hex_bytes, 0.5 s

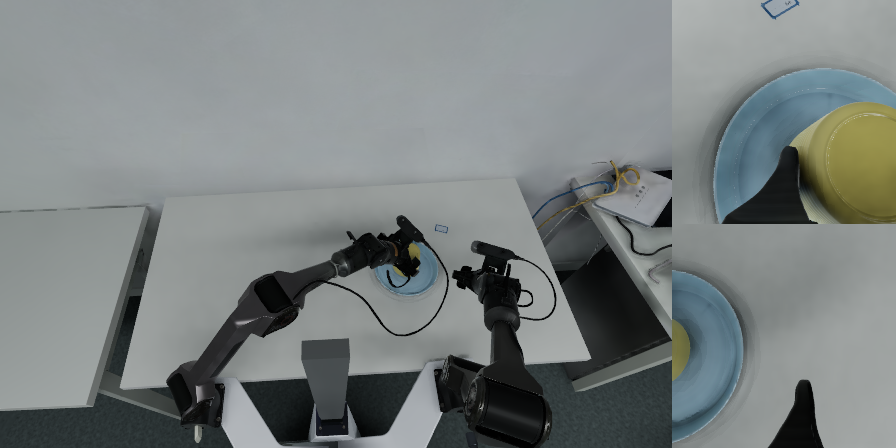R 339 866 401, 18 86 47, 93 0 -36, 59. L 180 914 502, 51 78 36, 57 0 -82, 63. Camera 998, -2 83 55, 100 2 0

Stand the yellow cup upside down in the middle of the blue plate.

8008008008008008006B97F17F780A80180A80073E
